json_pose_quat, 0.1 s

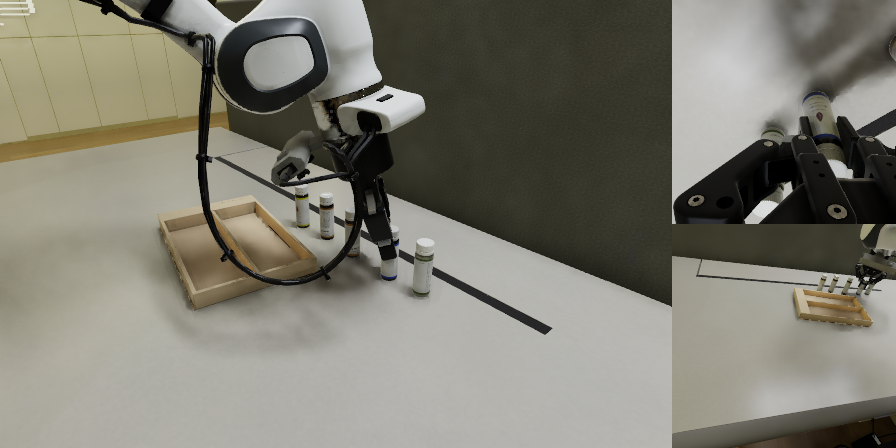R 757 -171 50, 19 -19 -96, 69 73 -1, 24. Camera 385 -513 334, 57 69 -44, 77 -64 -1
{"arm": {"position": [0.757, -0.171, 0.050], "rotation": [0.125, 0.367, 0.920, -0.054], "gripper": 0.024}}

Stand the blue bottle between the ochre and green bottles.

{"arm": {"position": [0.763, -0.163, 0.050], "rotation": [0.121, 0.379, 0.916, -0.051], "gripper": 0.000}}
